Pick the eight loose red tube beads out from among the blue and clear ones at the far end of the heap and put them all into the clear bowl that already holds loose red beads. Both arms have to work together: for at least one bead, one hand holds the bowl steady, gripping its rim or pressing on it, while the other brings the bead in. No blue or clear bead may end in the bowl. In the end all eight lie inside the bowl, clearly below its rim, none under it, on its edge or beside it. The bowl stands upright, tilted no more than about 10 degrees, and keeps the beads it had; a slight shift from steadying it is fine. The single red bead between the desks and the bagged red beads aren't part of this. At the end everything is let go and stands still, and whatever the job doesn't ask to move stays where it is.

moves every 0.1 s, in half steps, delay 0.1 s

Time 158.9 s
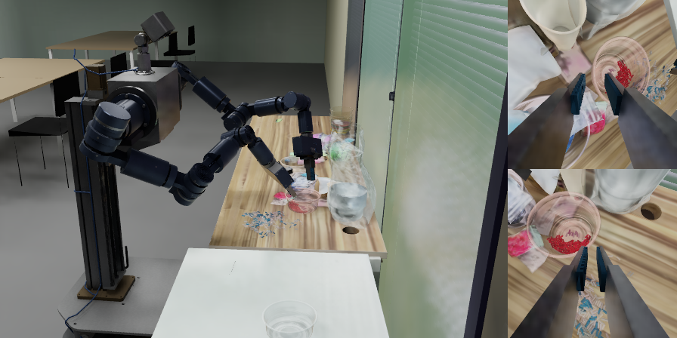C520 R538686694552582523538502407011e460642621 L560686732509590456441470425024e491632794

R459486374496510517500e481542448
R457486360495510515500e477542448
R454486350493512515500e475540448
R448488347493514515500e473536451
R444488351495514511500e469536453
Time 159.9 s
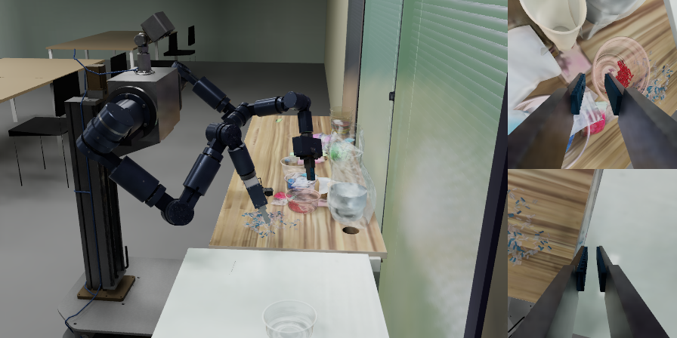C520 R512680624534594506518500402011e447660598 L560686732509590456441470425024e491632794

R493500487e496504496
hold
hold
hold
hold
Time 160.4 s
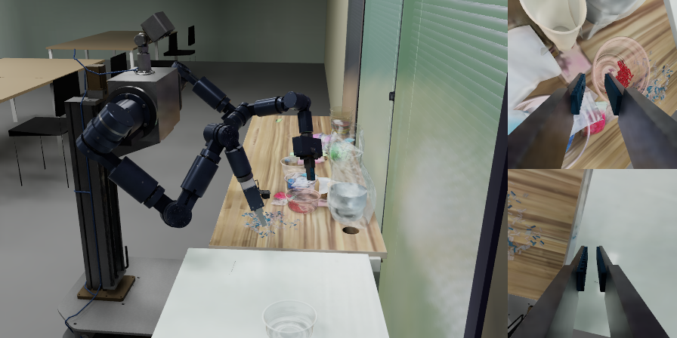C520 R510680621534594506517500401011e446661597 L560686732509590456441470425024e491632794

hold
hold
hold
hold
hold
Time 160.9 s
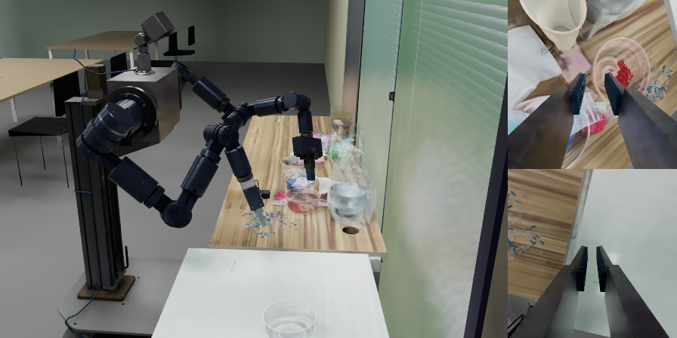C520 R510680621534594506517500401011e446661597 L560686732509590456441470425024e491632794

hold
hold
hold
hold
hold
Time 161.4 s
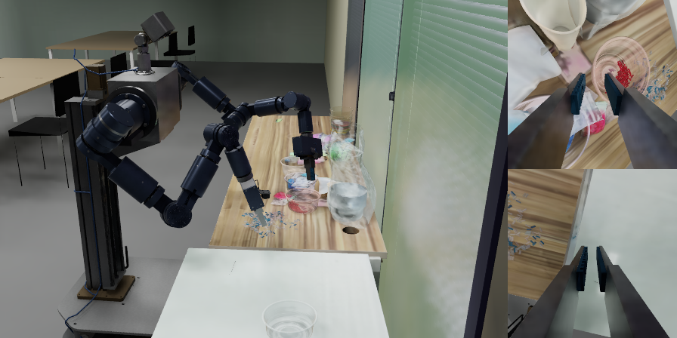C520 R510680621534594506517500401011e446661597 L560686732509590456441470425024e491632794

done
